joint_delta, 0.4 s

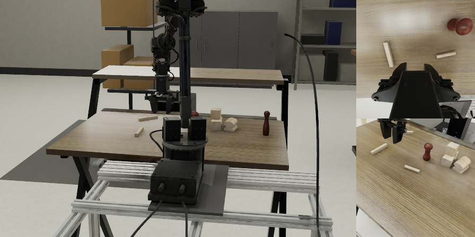R joints 20 11 16 0 65 24, 296 103 78, -5 0 -100, -8 -100 1, 34. Camera -965 -127 402, 95 14 -26, 14 -99 0

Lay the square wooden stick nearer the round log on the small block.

R608588445491440575499
